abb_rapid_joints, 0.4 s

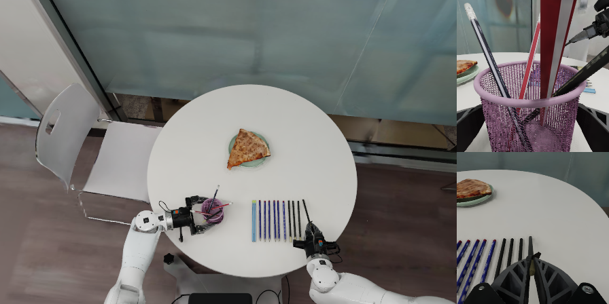R joints -10 -4 -53 -127 69 -27 -48, 357 -304 97, 87 -3 -49, -4 -100 -1, 7. L joints 78 -68 -74 -62 -17 -17 -70, 416 64 52, 23 -96 -16, -97 -24 0, 86. Camera 43 -29 1296, 46 2 -89, 1 -100 -2
T_ROB_R: MoveAbsJ [-9.7,-4.2,-52.7,-127.1,69.3,-26.6,-47.8], vmax, fine, tool0;
T_ROB_R: g_MoveTo 7.1;
T_ROB_L: MoveAbsJ [78.5,-67.8,-74.4,-62.5,-17.5,-17.3,-70.5], vmax, fine, tool0;
T_ROB_L: g_MoveTo 86.1;

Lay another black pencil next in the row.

T_ROB_R: MoveAbsJ [-18.7,-16.0,-55.6,-118.6,70.2,-37.8,-51.7], vmax, fine, tool0;
T_ROB_R: g_MoveTo 0.0;
T_ROB_L: g_MoveTo 45.5;
